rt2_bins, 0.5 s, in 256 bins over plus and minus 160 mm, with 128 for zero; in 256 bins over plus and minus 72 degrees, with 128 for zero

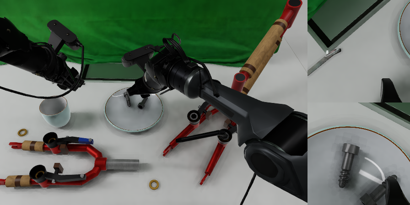R 505 39 70, 53 16 -84, 45 -88 12, 29. L 461 231 145, 49 -28 -82, -65 -75 -13, 36. Camera 33 40 536, 67 -3 -75, 0 -100 3

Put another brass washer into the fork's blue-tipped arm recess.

0 117 144 116 135 133 117 182 84 221 80 123 137 162 163
